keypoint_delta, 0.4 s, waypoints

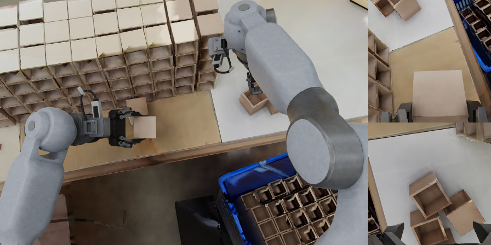R 195 954 503, 23 97 12, -6 -11 99, 85. L -114 1009 381, 58 76 29, 2 35 -94, 60. Camera 1136, 0 93 37, 100 0 0

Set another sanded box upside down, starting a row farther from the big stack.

R500500500500500496500499505 L479509514528470481512513457
